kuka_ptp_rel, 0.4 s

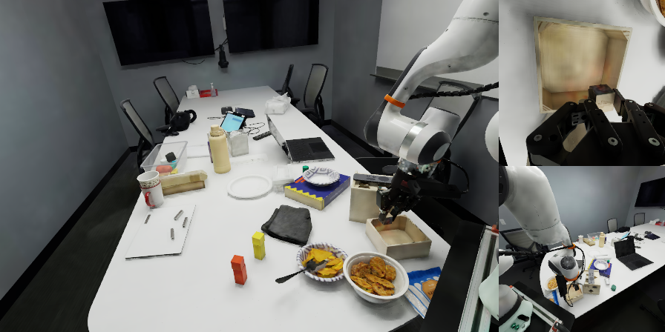R joints -81 26 49 -158 62 184 -61, 305 -186 91, 24 16 -96, 61 74 28, 32. Camera 109 562 630, 66 -62 -43, -72 -69 -10

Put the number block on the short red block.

PTP_REL {A1 0.91, A2 -0.44, A3 -0.66, A4 0.34, A5 1.83, A6 -0.58, A7 -1.50}
GRIP(0.0)
